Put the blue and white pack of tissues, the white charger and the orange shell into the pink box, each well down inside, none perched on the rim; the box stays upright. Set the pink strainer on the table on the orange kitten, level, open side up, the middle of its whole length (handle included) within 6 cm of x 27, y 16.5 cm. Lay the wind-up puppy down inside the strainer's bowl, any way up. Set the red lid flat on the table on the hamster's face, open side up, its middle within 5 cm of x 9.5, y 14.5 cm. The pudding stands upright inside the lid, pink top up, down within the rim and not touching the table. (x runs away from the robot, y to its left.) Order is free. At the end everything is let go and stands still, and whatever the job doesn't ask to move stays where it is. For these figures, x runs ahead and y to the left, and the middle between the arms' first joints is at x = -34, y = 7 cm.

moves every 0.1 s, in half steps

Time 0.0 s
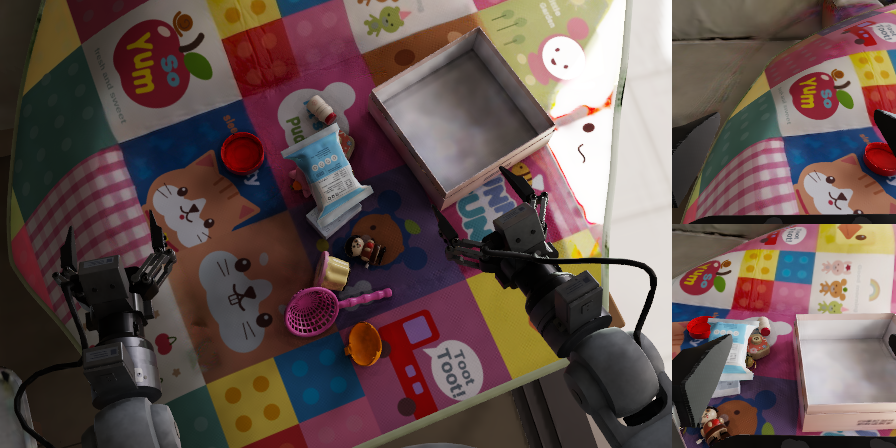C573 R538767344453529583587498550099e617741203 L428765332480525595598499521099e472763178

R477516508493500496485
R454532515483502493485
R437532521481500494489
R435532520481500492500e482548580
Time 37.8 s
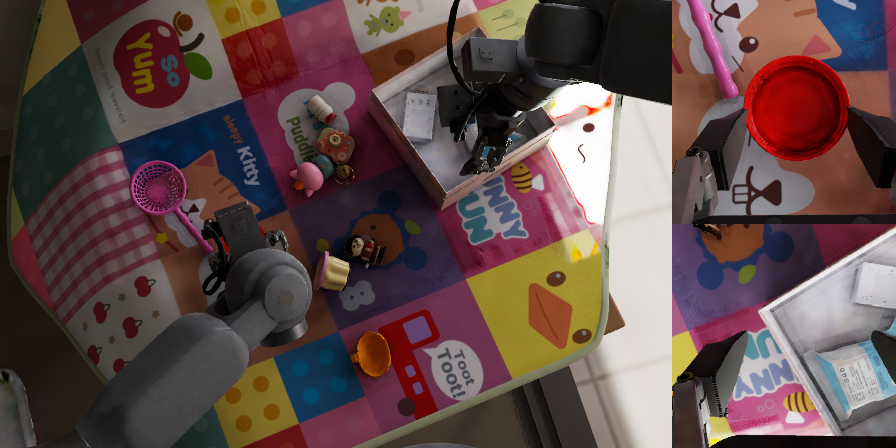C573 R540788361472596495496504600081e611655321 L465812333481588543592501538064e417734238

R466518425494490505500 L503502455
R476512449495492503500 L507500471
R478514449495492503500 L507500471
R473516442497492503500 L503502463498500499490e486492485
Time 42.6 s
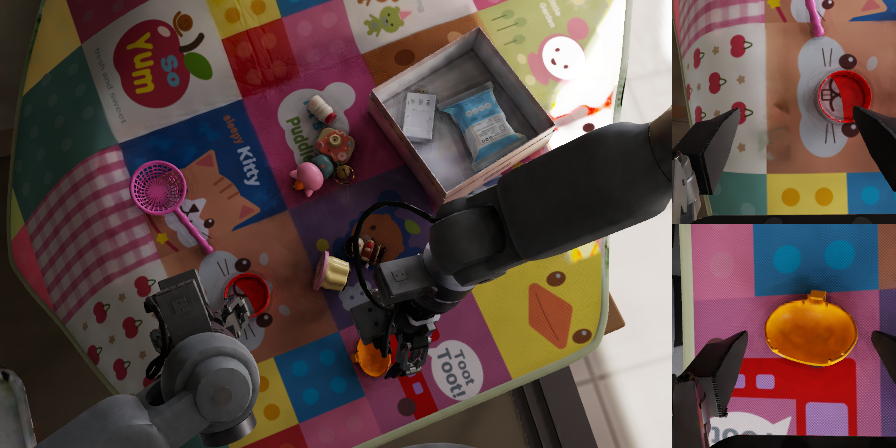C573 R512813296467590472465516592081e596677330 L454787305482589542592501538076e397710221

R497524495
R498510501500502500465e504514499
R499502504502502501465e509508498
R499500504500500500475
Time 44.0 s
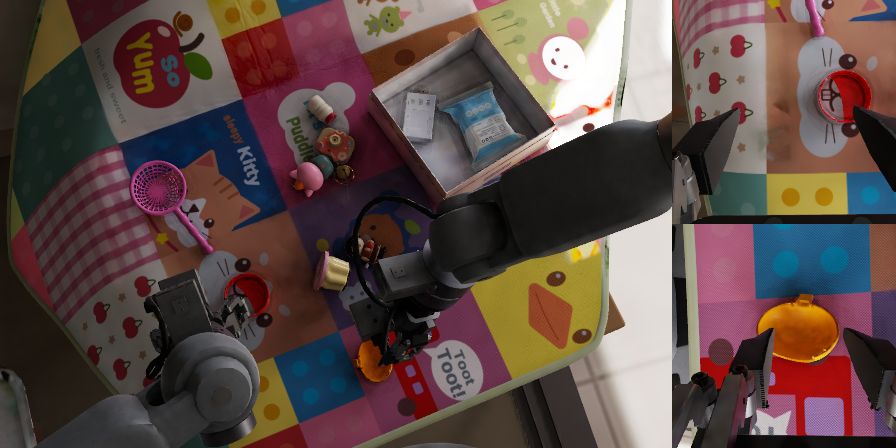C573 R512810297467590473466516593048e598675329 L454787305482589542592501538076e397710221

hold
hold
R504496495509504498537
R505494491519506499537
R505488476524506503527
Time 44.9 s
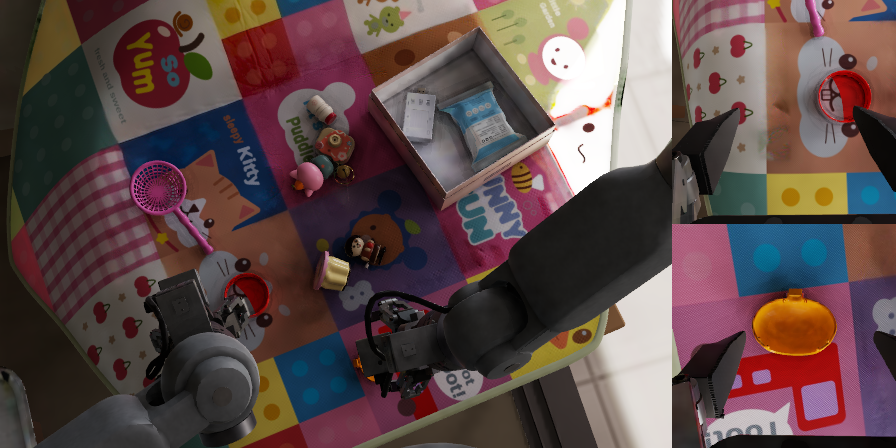C573 R513809295464593508477483596084e596679329 L454787305482589542592501538076e397710221

R500534485516504501500
R499536498509502498500e447522509
R494532500e443502510
R497518510
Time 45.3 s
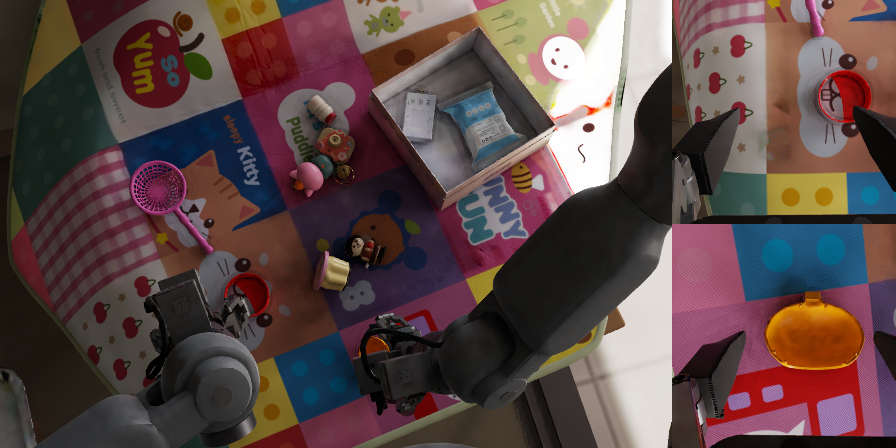C573 R512815294465593513478478595084e588685331 L454787305482589542592501538076e397710221

R502508507502500499462
R501502502502500501462
R502502501500500500473
R502504499500500500485e491496502
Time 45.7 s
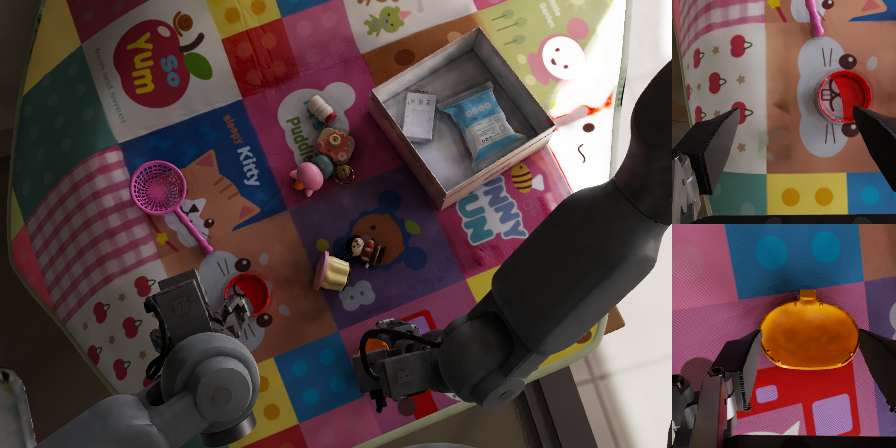C573 R512815295464592514478477595063e587684331 L454787305482589542592501538076e397710221

R502504499500500500485e491496502
R502502499500500500485
R506480508496502499490
R508460515
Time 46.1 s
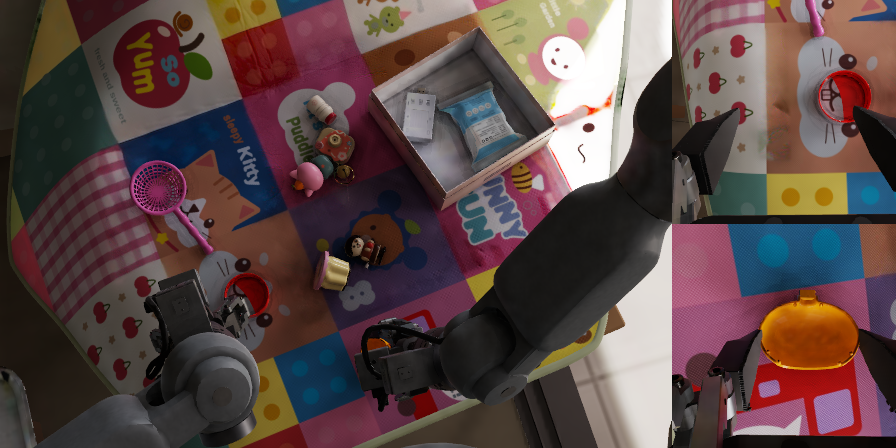C573 R513813295465593513479479595063e587682331 L454787305482589542592501538076e397710221

R502468515e502458501
R499488502e491480502
hold
hold
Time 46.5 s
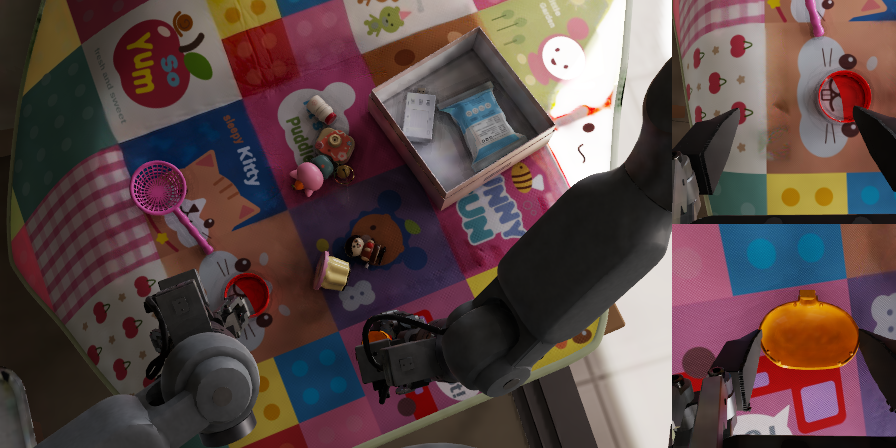C573 R513810296465593513479479596063e588676331 L454787305482589542592501538076e397710221

hold
R508482521497500497490
R515466540494498498490
R517464563494498498490
R524474568494500498490e525428487
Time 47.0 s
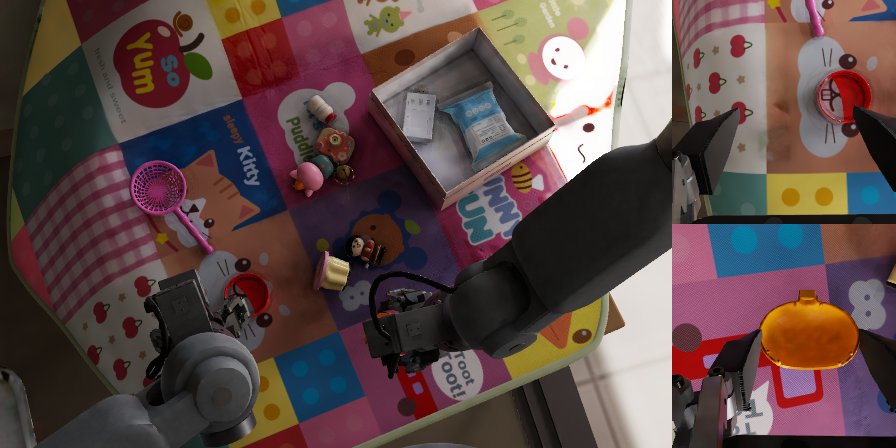C573 R516805303466594507477485596063e593667330 L454787305482589542592501538076e397710221

R523476578496500499490e523436486 Le495480511
R518486551 Le494476513
R516488553498502499490
R521486554492498498490
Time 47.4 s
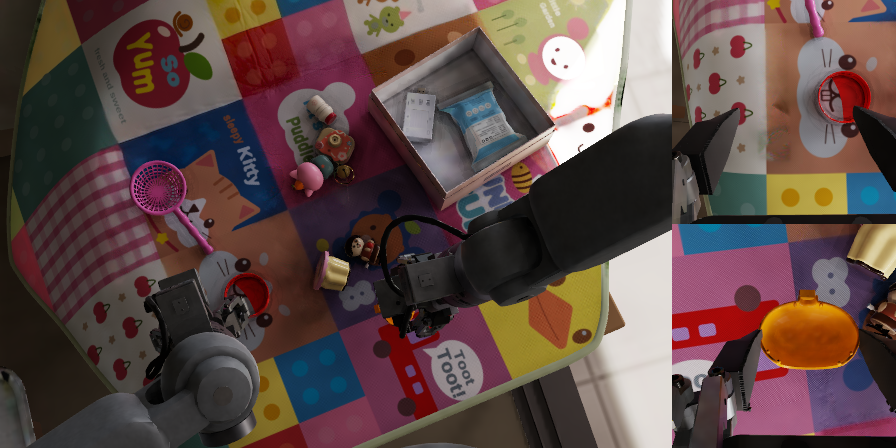C573 R520801313467594502476489597063e597658327 L454787305482589542592501538076e396708222

R525482578494500498490
R514488556
R517490555498500499490 Le496474513
R523488557492498498490 Le495472515
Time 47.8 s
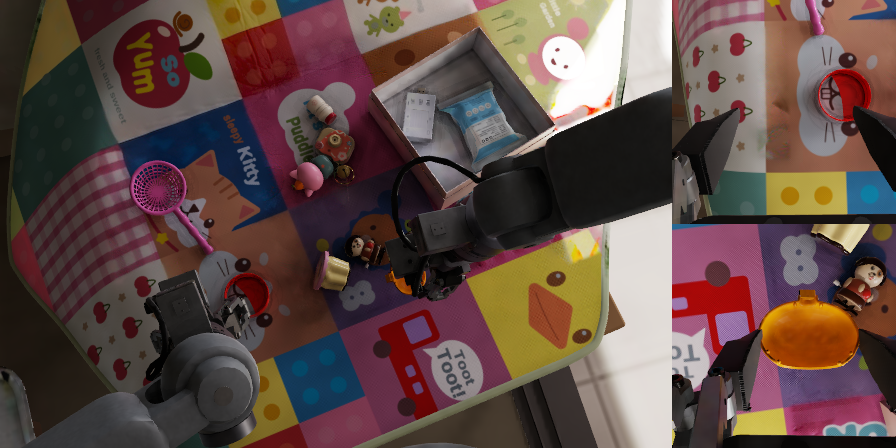C573 R524799324468595497475494597063e600653325 L454787305482589542592501538076e396706223

R526484581495500496490
R516490557
R516490557498502499490e516502496
R522488559494500498490e516504496
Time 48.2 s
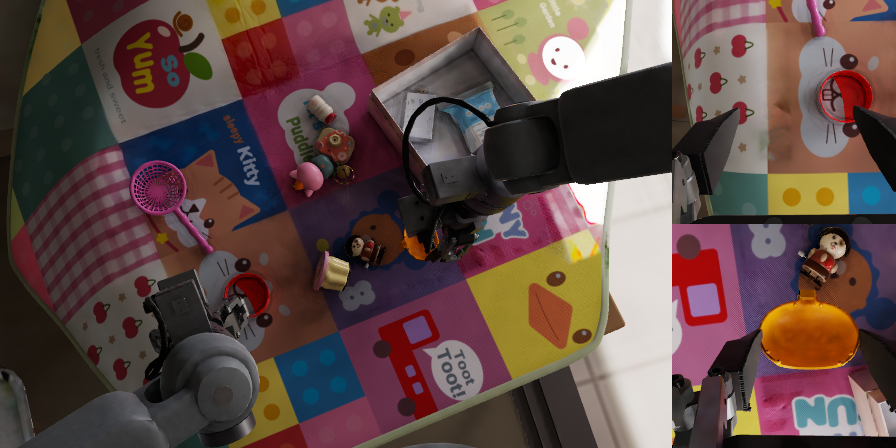C573 R528797335470595493475499597063e602652324 L454787305482589542592501538076e395705224

R519484575496500499490 Le496478513
R518486574496498501490 Le496476513
R521486577494500498490
R519492562
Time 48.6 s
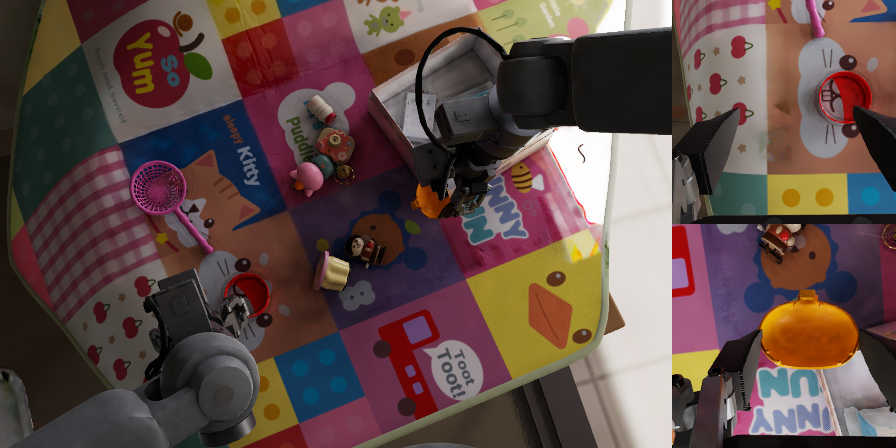C573 R532793349471595489474503597063e602652324 L454787305482589542592501538076e395702225

R517496561496500499490
R523500563492498498490
R517500553e498520508 Le498478512
R512504550498500499490e498526508 Le498476514
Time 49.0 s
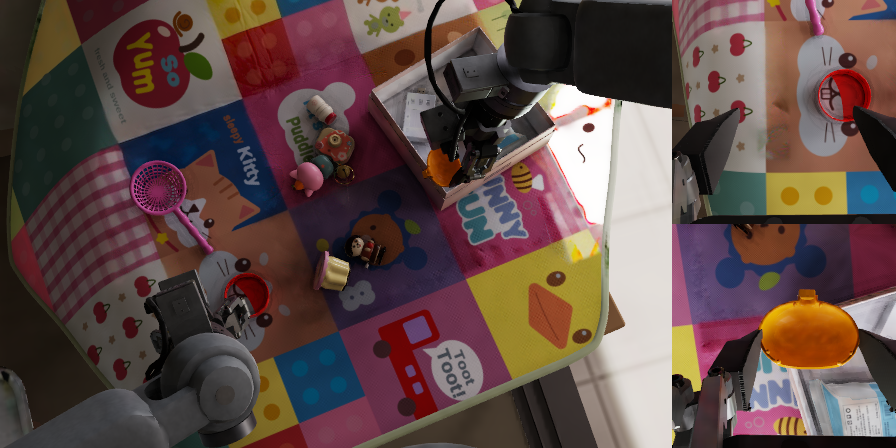C573 R536793358472595485473507596063e600655326 L454787305482589542592501538076e395700226

R514510550494498500490
R519522562496500499490
R516528559496500499490
R513542541494500498490 L513504504496494493500
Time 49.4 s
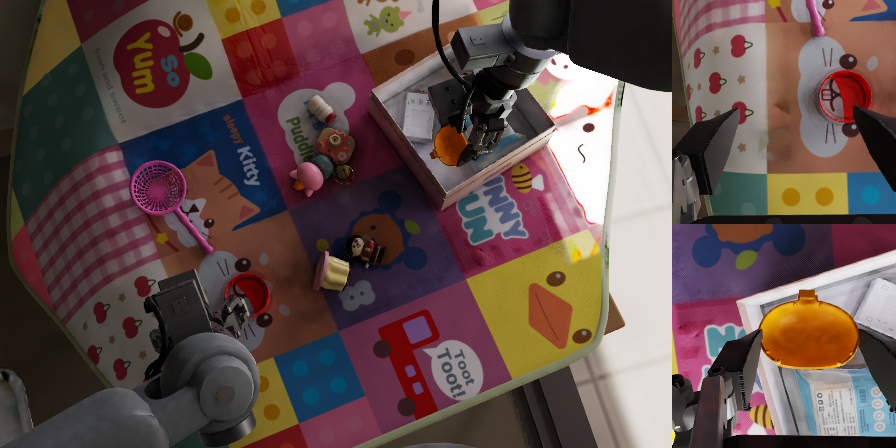C573 R540798368473594480472512595063e595663329 L455788305482590541592500539076e395700227

R511552534494500498490 L524508509494488484500e505490526
R505560518 L530510524494480477500e507494531
R503564511498500499490 L532514524490476476500
R499552504 L538516528491476474500
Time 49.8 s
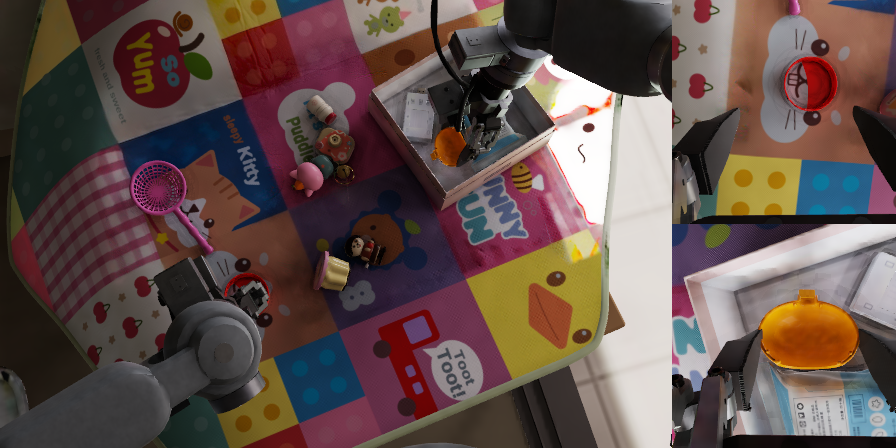C573 R541810371474594477472515595063e590674331 L463790308494594533585488551076e397700233

R499538504 L538518526492474472500
R497518503500500500514e502524499 L534518525491474474500
R496506501500500500511e507512498 L536516525491476474500
R496498501499502502508 L532514524490476476500
